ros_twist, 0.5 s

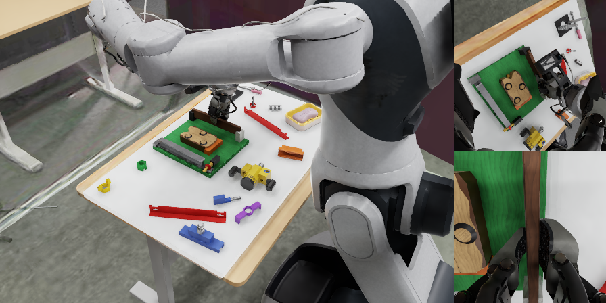R 467 -100 48, 26 -2 -97, -4 -100 1, 13. L 613 41 313, 27 -64 -72, -42 -75 51, 108. Camera -219 846 883, 43 -64 -64, -83 -56 0

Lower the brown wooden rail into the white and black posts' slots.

right_twist: {linear: {x: -0.001, y: 0.000, z: -0.016}, angular: {x: 0.00, y: 0.00, z: 0.00}}
right_gripper: {position: 0.000}
left_twist: {linear: {x: 0.000, y: 0.000, z: 0.000}, angular: {x: 0.00, y: 0.00, z: 0.00}}
left_gripper: {position: 0.109}
